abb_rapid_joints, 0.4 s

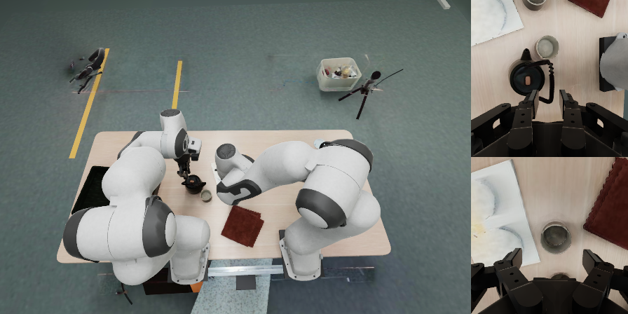R joints 25 -4 26 -156 2 154 94, 258 61 116, 2 0 -100, -100 1 -2, 76. L joints -7 -26 7 -160 3 118 48, 285 248 196, -28 -1 -96, -96 9 27, 28. Camera -175 28 1186, 48 0 -88, -3 -100 -2
T_ROB_R: MoveAbsJ [24.8,-4.0,26.4,-156.4,2.5,153.7,94.4], vmax, fine, tool0;
T_ROB_R: g_MoveTo 75.8;
T_ROB_L: MoveAbsJ [-7.1,-25.8,7.4,-159.8,2.7,117.9,48.0], vmax, fine, tool0;
T_ROB_L: g_MoveTo 28.2;

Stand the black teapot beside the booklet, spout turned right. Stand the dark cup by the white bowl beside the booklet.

T_ROB_R: MoveAbsJ [24.5,-5.2,27.0,-156.7,5.1,151.6,91.8], vmax, fine, tool0;
T_ROB_R: g_MoveTo 75.5;
T_ROB_L: MoveAbsJ [-6.9,-26.0,7.1,-159.6,2.9,116.6,47.7], vmax, fine, tool0;
